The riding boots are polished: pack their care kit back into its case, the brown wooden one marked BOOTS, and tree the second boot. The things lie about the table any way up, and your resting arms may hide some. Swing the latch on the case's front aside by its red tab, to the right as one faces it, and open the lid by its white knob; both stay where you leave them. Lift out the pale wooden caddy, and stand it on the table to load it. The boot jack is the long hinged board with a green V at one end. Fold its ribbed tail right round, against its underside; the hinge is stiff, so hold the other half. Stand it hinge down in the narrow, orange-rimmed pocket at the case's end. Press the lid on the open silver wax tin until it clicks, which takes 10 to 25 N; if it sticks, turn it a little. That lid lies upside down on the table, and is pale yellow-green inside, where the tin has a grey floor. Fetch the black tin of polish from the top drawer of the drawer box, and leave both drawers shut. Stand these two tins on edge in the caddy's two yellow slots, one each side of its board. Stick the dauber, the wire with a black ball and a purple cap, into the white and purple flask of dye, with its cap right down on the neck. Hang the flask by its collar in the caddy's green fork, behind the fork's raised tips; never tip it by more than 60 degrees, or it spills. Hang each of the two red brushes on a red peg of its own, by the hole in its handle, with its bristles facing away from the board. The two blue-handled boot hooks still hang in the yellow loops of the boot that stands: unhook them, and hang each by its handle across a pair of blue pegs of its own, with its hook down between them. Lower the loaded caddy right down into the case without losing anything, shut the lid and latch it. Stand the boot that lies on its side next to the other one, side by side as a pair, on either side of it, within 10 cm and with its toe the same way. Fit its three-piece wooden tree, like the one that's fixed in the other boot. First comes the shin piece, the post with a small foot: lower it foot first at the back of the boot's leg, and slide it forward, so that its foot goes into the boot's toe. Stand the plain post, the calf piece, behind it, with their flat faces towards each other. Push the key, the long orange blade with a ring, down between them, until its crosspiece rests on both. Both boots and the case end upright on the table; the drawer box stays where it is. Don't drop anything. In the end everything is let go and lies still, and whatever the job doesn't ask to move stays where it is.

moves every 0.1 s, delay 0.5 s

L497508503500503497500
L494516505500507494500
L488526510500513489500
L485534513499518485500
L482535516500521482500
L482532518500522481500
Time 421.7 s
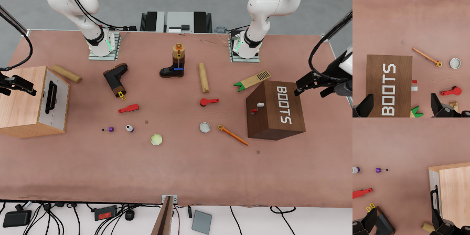C571 R358632316496600502400496500088e362568434 L614626312499600492400499507089e624565436

L484527519501523480460
L486523519501523480460
L487520518502523480460
L488519517503523481460
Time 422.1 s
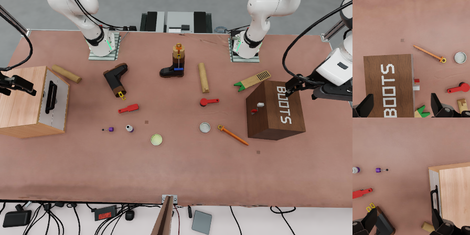C571 R358632316496600502400496500088e362568434 L611632313505600493401506515089e623565436

L488518516504523481460
L488518514506522480460
L488519513507522480465
L488519512509521479480
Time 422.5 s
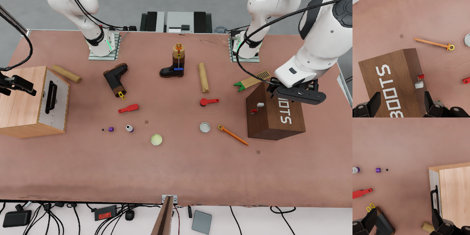C571 R358632316496600502400496500088e362568434 L603643318524597493411525538063e620565437

L488520511511520479492
L489519510511520479500
L489519509512519479500
L489518508513518479500
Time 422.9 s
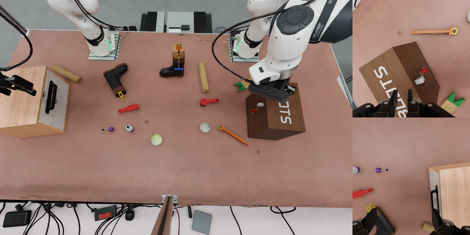C571 R358632316496600502400496500088e362568434 L598649322539591490427537558014e618566437

L489518508514518479500
L489518506514517479500
L489519504515516480500
L490520503516516480500
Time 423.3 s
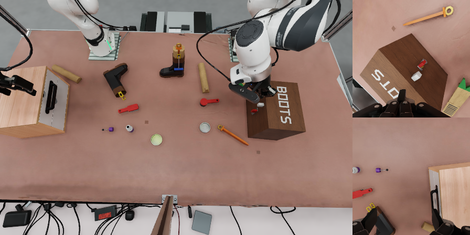C571 R358632316496600502400496500088e362568434 L594655326552585490445542572000e615567434

L491521502516515480500
L492523502517514479500
L494526502517513479500
L495529502518513479500
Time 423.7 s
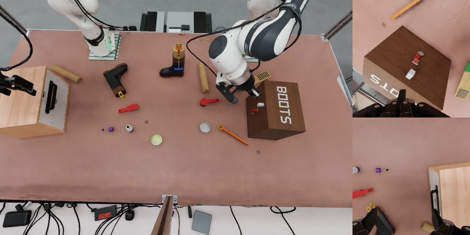C571 R358632316496600502400496500088e362568434 L590662330566574490468540586000e610570427

L499534500518512480500
L503538500518511480500
L504529498514508485500
L507527496510506488500
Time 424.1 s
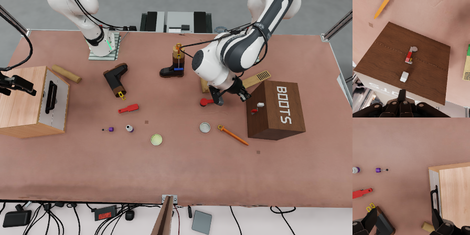C571 R358632316496600502400496500088e362568434 L587670333578562490488530595000e605575419

L509522494507504491500
L511517493505504493500
L510514494504503494500
L508511494504503495500
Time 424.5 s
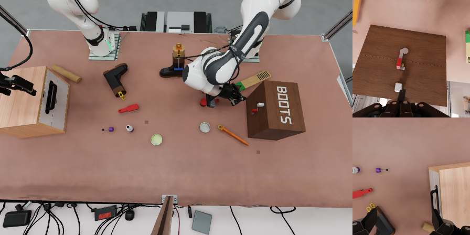C571 R358632316496600502400496500088e362568434 L587681335587548491503513599000e598583410

L505506494502503496500
L504504493501503496500
L504503493501503497500
L504503493500503498500
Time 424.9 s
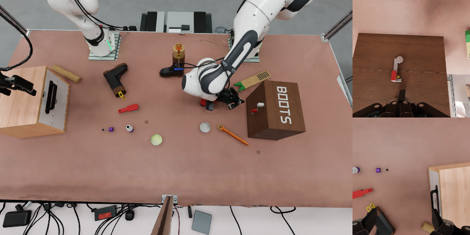C571 R358632316496600502400496500088e362568434 L589692336591541492508503600000e594590404

L504504493500503498500
L504505493500503498500
L504507493500503499500
L503506493500503499500
